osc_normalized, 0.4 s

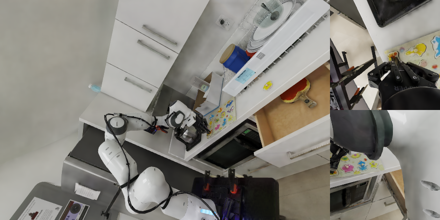R 510 177 29, -13 21 -97, 97 -18 -16, 11. Camera -26 -774 567, 49 86 -16, 31 -34 -89

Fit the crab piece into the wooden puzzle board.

[0.000, 0.000, 0.000, 0.000, 0.000, 0.000, 0.99]
